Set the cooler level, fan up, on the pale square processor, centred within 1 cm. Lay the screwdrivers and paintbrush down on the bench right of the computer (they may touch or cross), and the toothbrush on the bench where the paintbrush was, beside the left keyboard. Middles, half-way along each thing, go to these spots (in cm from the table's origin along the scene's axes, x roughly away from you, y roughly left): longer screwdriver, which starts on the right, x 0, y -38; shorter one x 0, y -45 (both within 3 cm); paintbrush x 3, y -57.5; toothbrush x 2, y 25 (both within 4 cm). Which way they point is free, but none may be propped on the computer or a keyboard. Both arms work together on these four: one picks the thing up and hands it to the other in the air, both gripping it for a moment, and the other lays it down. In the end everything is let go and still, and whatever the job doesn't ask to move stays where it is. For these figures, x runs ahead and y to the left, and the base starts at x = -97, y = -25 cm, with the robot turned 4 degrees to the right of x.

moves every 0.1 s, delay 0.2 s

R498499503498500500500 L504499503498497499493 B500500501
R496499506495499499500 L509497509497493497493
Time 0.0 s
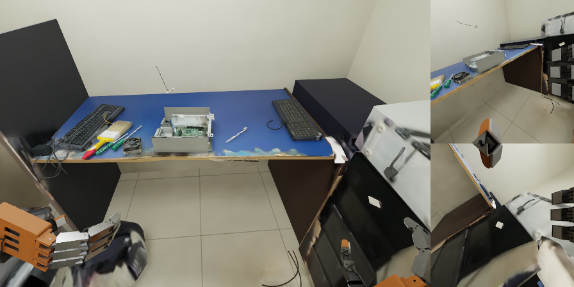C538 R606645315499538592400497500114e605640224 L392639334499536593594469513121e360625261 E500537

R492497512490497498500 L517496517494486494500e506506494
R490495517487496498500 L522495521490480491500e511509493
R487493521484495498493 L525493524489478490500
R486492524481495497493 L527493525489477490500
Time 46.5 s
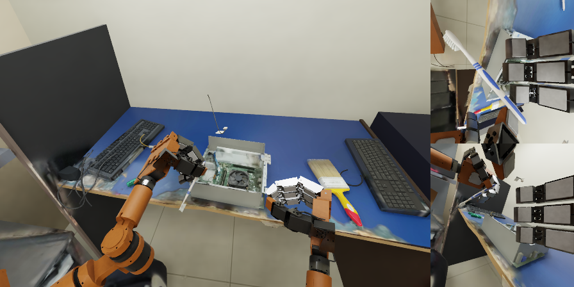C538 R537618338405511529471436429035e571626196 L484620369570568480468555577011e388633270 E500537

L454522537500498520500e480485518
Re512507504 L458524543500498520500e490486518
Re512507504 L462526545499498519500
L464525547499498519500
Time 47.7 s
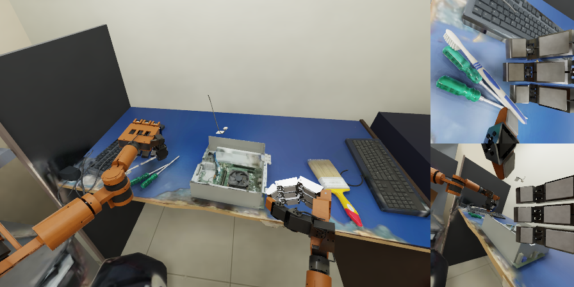C538 R537618338405511529471436429035e577629198 L433653423494598481430510571011e385614296 E500537

L493504510500500504500e512498504
L499501503
hold
hold
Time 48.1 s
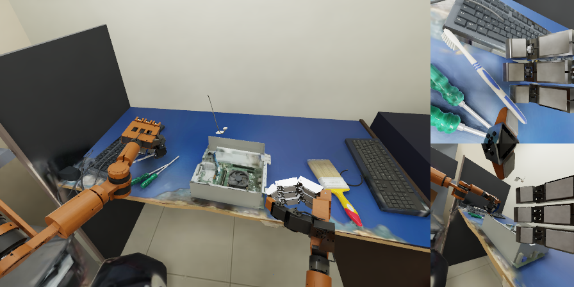C538 R537618338405511529471436429035e577629198 L429656428487597481429504571011e391612299 E500537

hold
hold
L499506501501501499500
L498514502501503497500
L497520502502503498500
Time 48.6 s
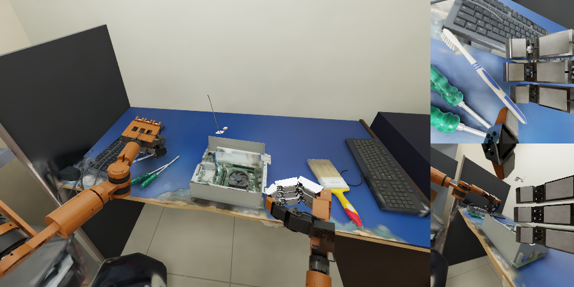C538 R537618338405511529471436429035e577629198 L430656429489598482430505571011e390611300 E500537

L496524501502503499500
L497517500
L496508501
L499502501500500501510
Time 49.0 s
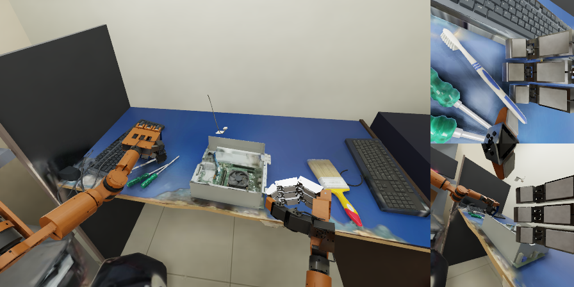C538 R537618338405511529471436429035e577629198 L429666428491598483433507574011e389610300 E500537

L500498500500500501510
L500494500500500500508
L500491500500500499508
L500479499
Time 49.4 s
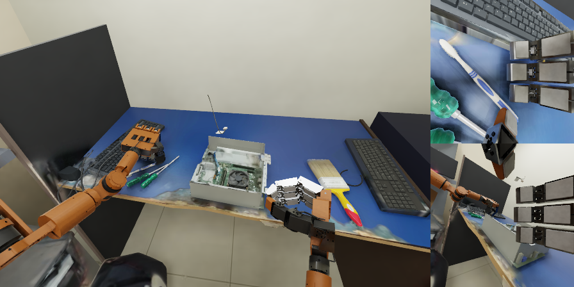C538 R537618338405511529471436429035e577629198 L428664429490598484433505574026e388610300 E500537

L499468498
L495473483501499500500e495523479
L489482468503498502500e480526470
L480496451504498504511
